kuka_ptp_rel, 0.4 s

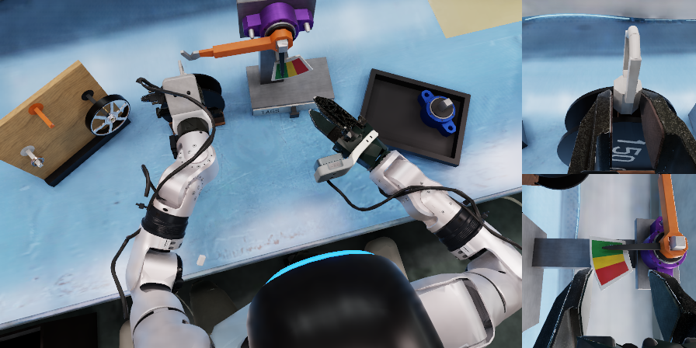R joints -6 -55 16 -23 -41 -3 -4, 325 -112 171, 84 55 1, -1 0 100, 41. L joints -46 20 -23 -1 -47 37 43, 436 95 146, 96 1 -29, 1 -100 -2, 18. Camera 80 40 720, 27 -6 -96, -23 -97 0

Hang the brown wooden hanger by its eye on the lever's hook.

R: GRIP(42.3)
L: PTP_REL {A1 -4.52, A2 6.66, A3 7.96, A4 -9.41, A5 -13.64, A6 13.90, A7 2.14}
L: GRIP(0.0)
